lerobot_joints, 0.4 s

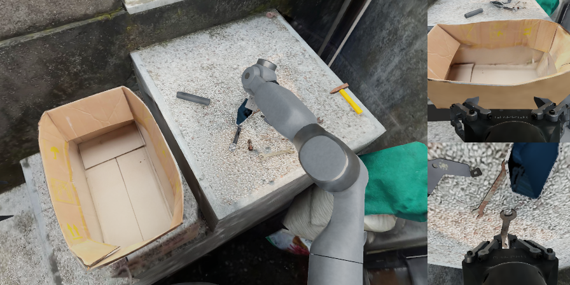R joints -147 -79 72 40 -12 17 -45, 825 -300 275, 56 -32 -76, 50 87 0, 12. L joints 139 -8 -99 -74 -47 -1 87, 389 490 320, 30 -70 -64, -92 -39 0, 101. Camera 145 -2 1103, 47 -9 -88, -5 -100 7
{"right_j1.pos": -146.5, "right_j2.pos": -79.5, "right_j3.pos": 71.7, "right_j4.pos": 39.8, "right_j5.pos": -12.1, "right_j6.pos": 17.3, "right_j7.pos": -45.0, "right_grip.pos": 12, "left_j1.pos": 139.3, "left_j2.pos": -8.3, "left_j3.pos": -98.9, "left_j4.pos": -73.6, "left_j5.pos": -46.8, "left_j6.pos": -1.2, "left_j7.pos": 86.8, "left_grip.pos": 100}

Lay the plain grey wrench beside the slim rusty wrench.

{"right_j1.pos": -150.2, "right_j2.pos": -81.4, "right_j3.pos": 71.8, "right_j4.pos": 36.5, "right_j5.pos": -12.8, "right_j6.pos": 16.5, "right_j7.pos": -43.9, "right_grip.pos": 30, "left_j1.pos": 139.3, "left_j2.pos": -8.3, "left_j3.pos": -98.9, "left_j4.pos": -73.6, "left_j5.pos": -46.8, "left_j6.pos": -1.2, "left_j7.pos": 86.8, "left_grip.pos": 100}
